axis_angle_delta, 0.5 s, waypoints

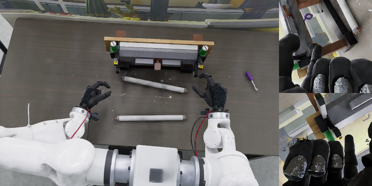R 381 -174 282, 52 84 -16, -85 48 -23, 30, tips 0 -135 204, 3 -171 195, 2 -128 109, 15 -127 98, 24 -125 89. L 345 199 193, 37 -92 11, 83 27 -48, 30, tips -16 139 192, -8 172 187, -18 123 105, -6 123 92, 0 126 80. Camera -41 48 1253, 34 1 -94, 7 -100 1

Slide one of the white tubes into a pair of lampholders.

right position: -1.5 6.3 -8.2; rotation: -0.84 0.41 0.36 25.2; gripper: 3.2; thumb: 0.0 0.0 0.0; index: 0.0 0.0 0.0; ring: 0.0 0.0 0.0
left position: -5.0 -0.3 -5.1; rotation: -0.34 0.85 0.39 17.1; gripper: 3.2; thumb: 0.0 0.0 0.0; index: 0.0 0.0 0.0; ring: 0.0 0.0 0.0
